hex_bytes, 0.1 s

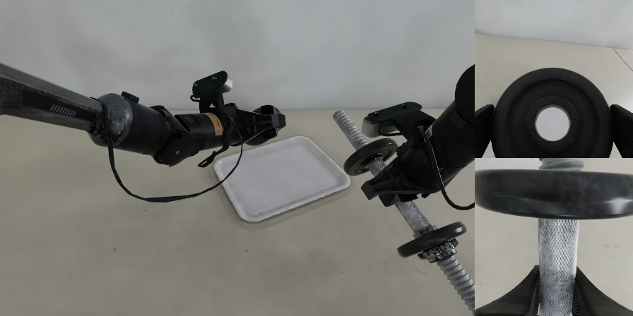R 245 335 289, 0 96 27, 94 -9 32, 24. L 37 306 447, 63 39 68, 77 -46 -45, 94. Camera 446, -1 66 75, 100 2 0

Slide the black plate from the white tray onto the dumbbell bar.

7FA8157F883E839725FFF7EA8957B57507DC77078D
